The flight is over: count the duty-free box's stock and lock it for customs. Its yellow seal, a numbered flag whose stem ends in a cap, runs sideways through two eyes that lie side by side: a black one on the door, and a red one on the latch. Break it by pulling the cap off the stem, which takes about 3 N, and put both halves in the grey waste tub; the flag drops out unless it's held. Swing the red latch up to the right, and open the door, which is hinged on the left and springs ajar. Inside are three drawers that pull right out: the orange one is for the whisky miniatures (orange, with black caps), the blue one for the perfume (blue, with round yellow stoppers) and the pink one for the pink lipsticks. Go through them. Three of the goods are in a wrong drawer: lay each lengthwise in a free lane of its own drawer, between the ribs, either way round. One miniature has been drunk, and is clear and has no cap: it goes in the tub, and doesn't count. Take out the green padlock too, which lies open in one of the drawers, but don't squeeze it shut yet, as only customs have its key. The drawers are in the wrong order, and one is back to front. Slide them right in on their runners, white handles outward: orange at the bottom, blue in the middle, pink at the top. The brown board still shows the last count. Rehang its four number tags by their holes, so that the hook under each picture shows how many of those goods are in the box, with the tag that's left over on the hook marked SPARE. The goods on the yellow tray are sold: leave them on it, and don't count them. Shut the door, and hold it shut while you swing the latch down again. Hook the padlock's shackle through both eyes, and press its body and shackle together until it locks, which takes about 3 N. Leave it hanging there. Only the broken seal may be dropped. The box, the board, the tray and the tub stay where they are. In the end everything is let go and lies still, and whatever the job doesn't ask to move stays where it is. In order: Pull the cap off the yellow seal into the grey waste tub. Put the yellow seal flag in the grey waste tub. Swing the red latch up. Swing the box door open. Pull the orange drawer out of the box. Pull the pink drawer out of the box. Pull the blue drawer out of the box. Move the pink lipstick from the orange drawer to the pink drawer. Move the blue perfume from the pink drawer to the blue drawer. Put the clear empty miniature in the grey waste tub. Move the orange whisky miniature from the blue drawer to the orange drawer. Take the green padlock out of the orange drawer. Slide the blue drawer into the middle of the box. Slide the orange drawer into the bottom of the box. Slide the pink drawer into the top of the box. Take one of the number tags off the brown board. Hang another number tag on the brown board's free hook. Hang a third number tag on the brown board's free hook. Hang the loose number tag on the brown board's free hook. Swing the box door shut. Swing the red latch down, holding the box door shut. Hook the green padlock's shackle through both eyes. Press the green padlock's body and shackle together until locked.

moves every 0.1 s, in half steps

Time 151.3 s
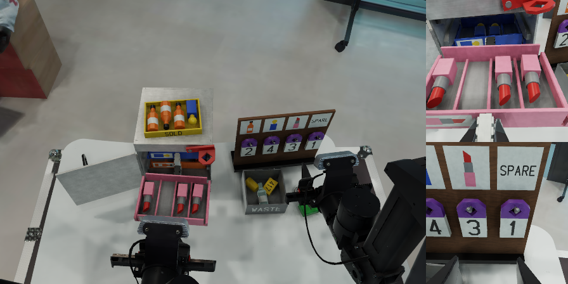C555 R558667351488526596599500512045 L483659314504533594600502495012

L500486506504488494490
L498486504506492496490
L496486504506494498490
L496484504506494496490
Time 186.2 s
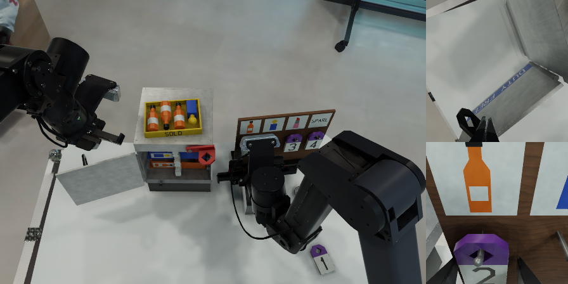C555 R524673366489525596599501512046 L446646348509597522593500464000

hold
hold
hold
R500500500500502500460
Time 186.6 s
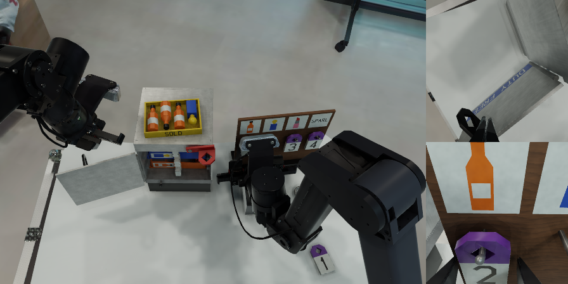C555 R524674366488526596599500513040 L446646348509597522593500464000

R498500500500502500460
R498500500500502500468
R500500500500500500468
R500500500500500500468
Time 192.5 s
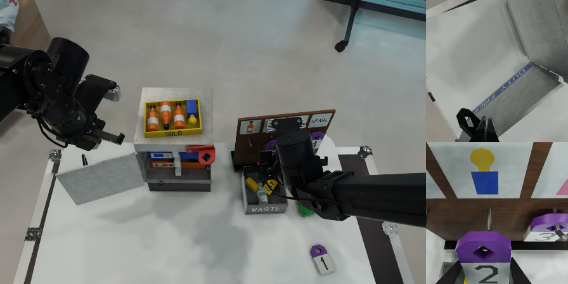C555 R537670359489564576599502512034 L446646348509597522593500464000

R499508516500500500490
R497508516
R497506516
R497502518504500500490
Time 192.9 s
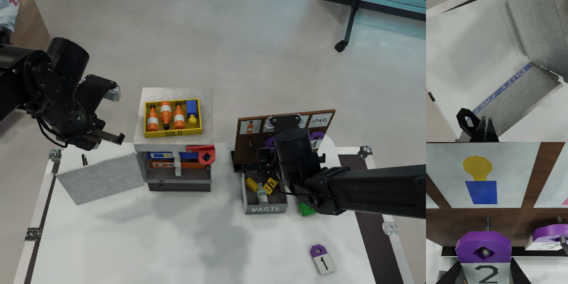C555 R537672362490564576599502512034 L446646348509597522593500464000

R499500520506502500490
R499496520514502503490
R499492518520502503490
R499492516524502503490
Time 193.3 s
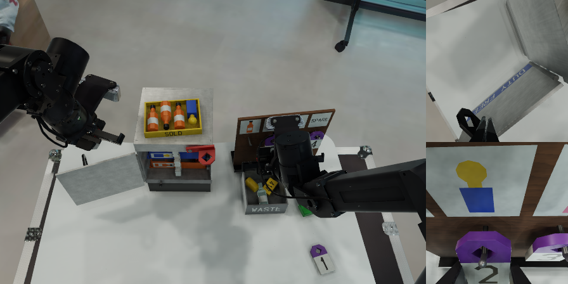C555 R537672364489558581599503512034 L446646348509597522593500464000

R501492516526502501490
R501490514526504501490
R501490512524504503490
R501494510524502503490
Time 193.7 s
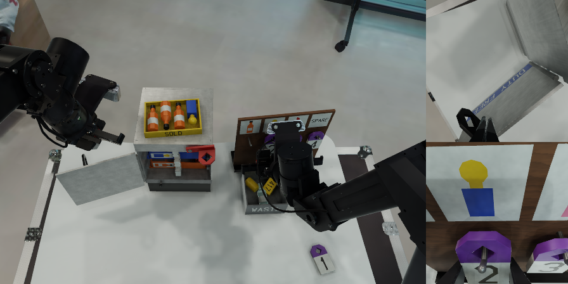C555 R537672366488546588599503512034 L446646348509597522593500464000

R501496510524502503490
R502502506516502501490
R500508500508502498490
R500508498
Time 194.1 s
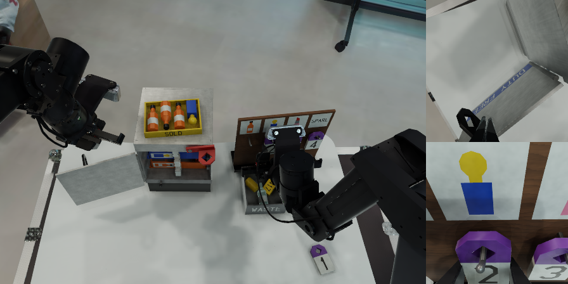C555 R537673367488539591599503512034 L446646348509597522593500464000

R500506498
R502502500
hold
hold
hold
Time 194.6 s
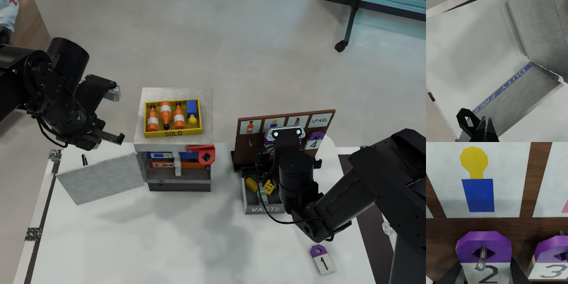C555 R537673366488538592599502512034 L446646348509597522593500464000

hold
hold
hold
R500500500500500500514
R500500500500500500514
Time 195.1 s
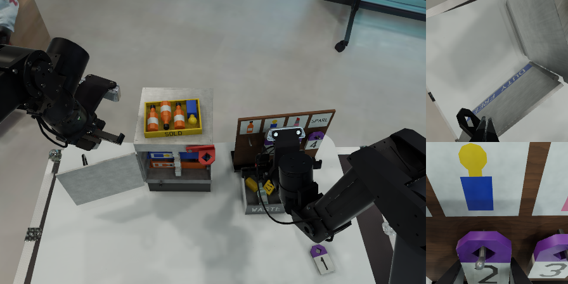C555 R537673366489538592599502511040 L446646348509597522593500464000

R500500500500500500511
hold
hold
hold
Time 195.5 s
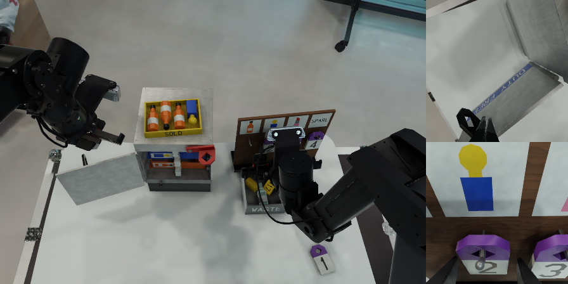C555 R537673366489538592599502511046 L446646348509597522593500464000

hold
R503496486
R508492472
R506488464498500500500
R504490462496500500500
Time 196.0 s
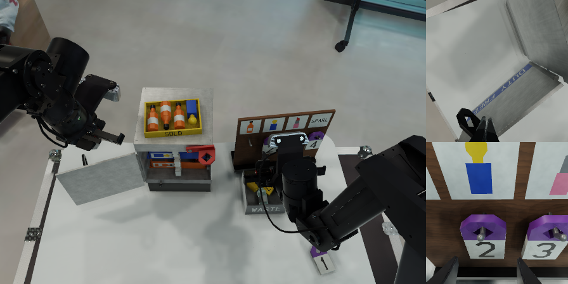C555 R538672361489539591599501512046 L446646348509597522593500464000

R506508458484498497500
R512524457472496494500
R519534449462496492500
R523540441456494490500
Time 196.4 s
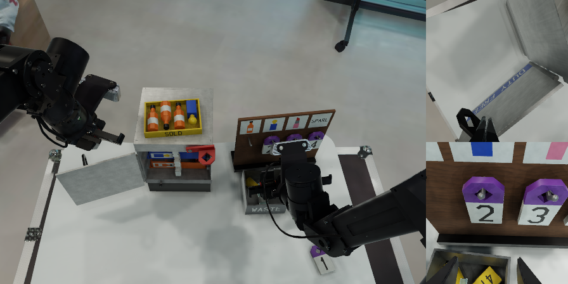C555 R540675352489554583599499514046 L446646348509597522593500464000

R527540437453494487500
R527538437453494487500
R527532437453494489500
R527528439454494490500
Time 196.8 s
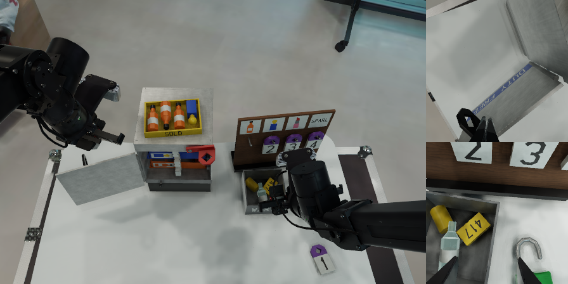C555 R546680342491576565598496518046 L446646348509597522593500464000

R527524437454494490500
R527520437454492490500
R527514437454492492500
R527510437454492492500
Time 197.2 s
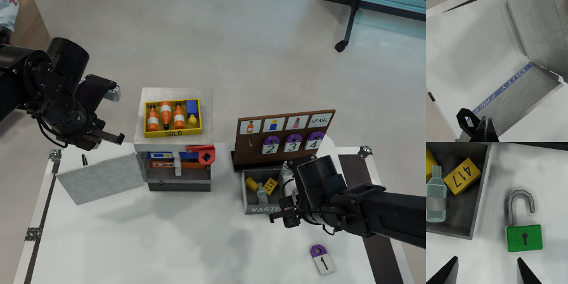C555 R551683332495590542597495523046 L446646348509597522593500464000

R526510435454494492500
R526510435454494492500
R526508435452496491500
R528506433452496493500
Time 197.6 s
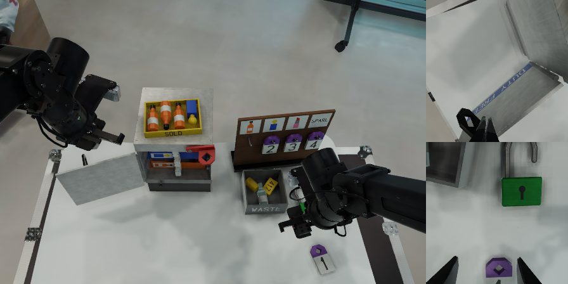C555 R556684322500599517596495527046 L446646348509597522593500464000

R526506433452496493500
R526506431452496493500
R523504437458498494500
R523502443460498496500
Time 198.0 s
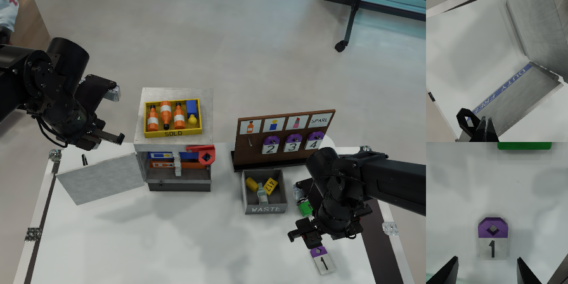C555 R561685313505600492596498529046 L446646348509597522593500464000

R516502459470500496500
R510500472480500499500
R505498482488500499500
R501498486492500502500
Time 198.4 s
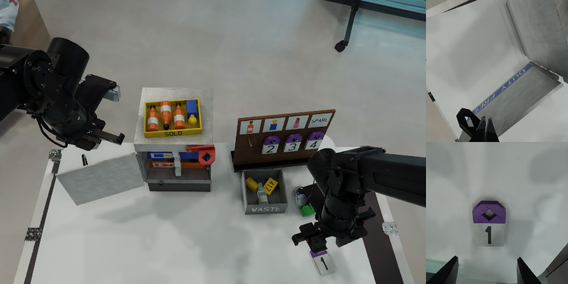C555 R562685310507598483595499530046 L446646348509597522593500464000

R501498486492502502500
R501498488494502502500
R499496488494502502500
R499496488494500502500
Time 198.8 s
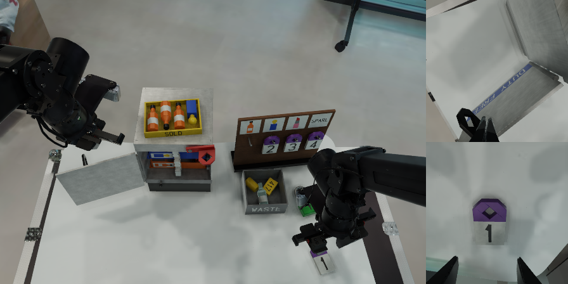C555 R563685309506598482596499530046 L446646348509597522593500464000

R501498490
R500498496
hold
hold
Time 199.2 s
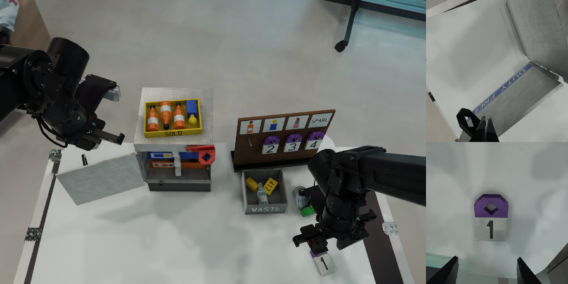C555 R563685308506598480596500529046 L446646348509597522593500464000

hold
R500518504502500500500
R497538510506502500500
R500552506
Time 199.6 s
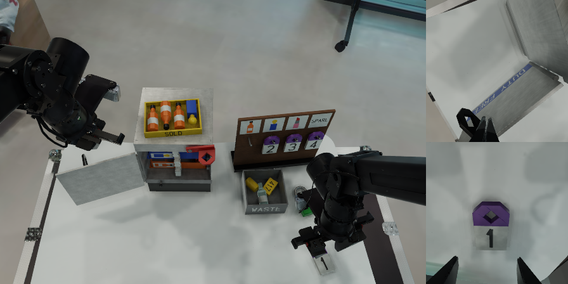C555 R562689309506598481596500530046 L446646348509597522593500464000

R502556504
R504550494500500500500
R505542488498500498500
R502522492
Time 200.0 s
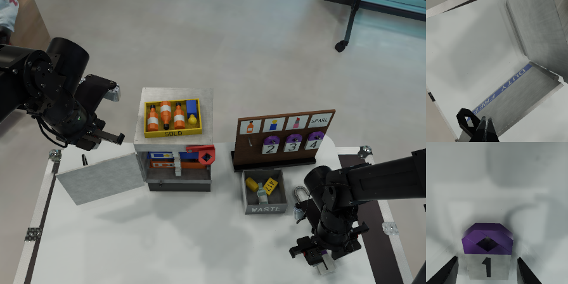C555 R563698307506598480596500529046 L446646348509597522593500464000

R502508498
R502504502
R502504502
R502502502502500500460
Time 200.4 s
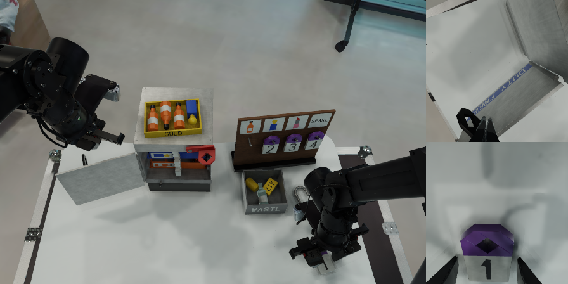C555 R563698307506598480596500529040 L446646348509597522593500464000

R502504502502500500460
R500502500500500500468
R500502500500500500468
R500502500500500500468
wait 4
R502484494498500500490
R503466490496502498490
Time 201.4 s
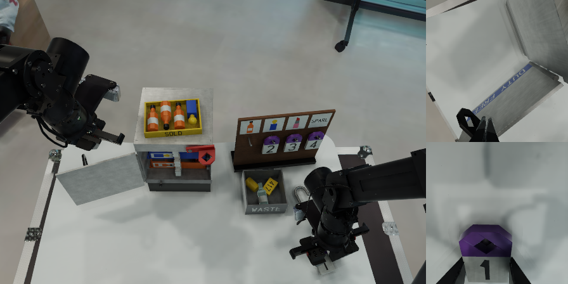C555 R563697306506598480596500529033 L446646348509597522593500464000

R500452496498502498490
R498448504502502500490
R487458525514504501490
R476468541526504503490
